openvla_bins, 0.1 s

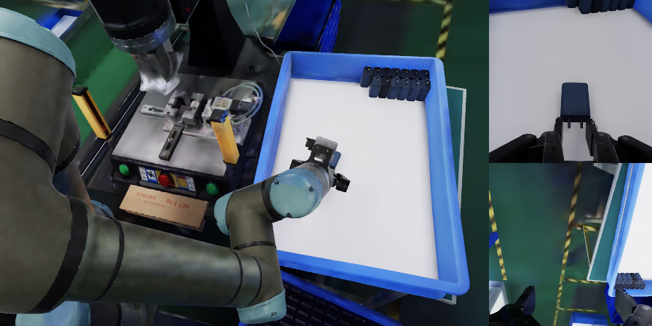R 540 -17 294, 26 1 97, -95 -16 26, 87. L 196 20 771, 40 -10 91, 87 35 -34, 28. Camera 740, -14 -49 -86

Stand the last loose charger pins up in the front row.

128 128 128 128 128 128 254 128 128 129 128 128 128 82
